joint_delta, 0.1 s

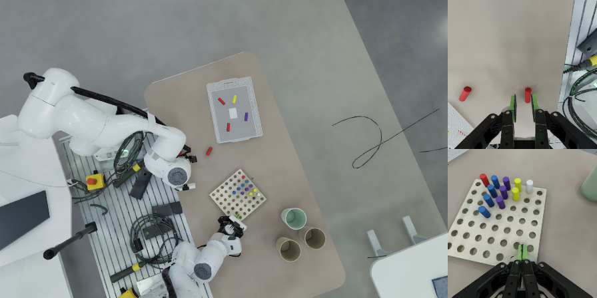R joints 17 1 16 -166 2 205 -1, 421 -151 30, 55 34 -76, 53 -85 0, 0. L joints -45 -14 -2 -151 15 124 42, 279 184 44, 2 29 -96, -99 13 2, 29. Camera 406 -19 1437, 5 13 -99, 94 -35 0

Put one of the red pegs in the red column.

R500502500499500498500500 L499513477509532468467500
